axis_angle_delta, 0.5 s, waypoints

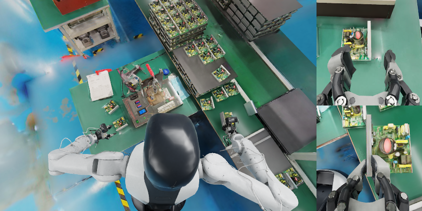R 293 -501 214, 73 8 -68, 9 -100 -1, 8. L 228 406 103, 48 -71 -51, -83 -56 0, 59. Camera 77 23 1299, 31 0 -95, 3 -100 1

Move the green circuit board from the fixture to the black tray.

right position: -2.7 -5.4 -0.4; rotation: -0.05 0.04 -1.00 9.7; gripper: 0.0
left position: -0.3 0.4 -0.3; rotation: 0.86 0.46 -0.22 1.0; gripper: 6.0
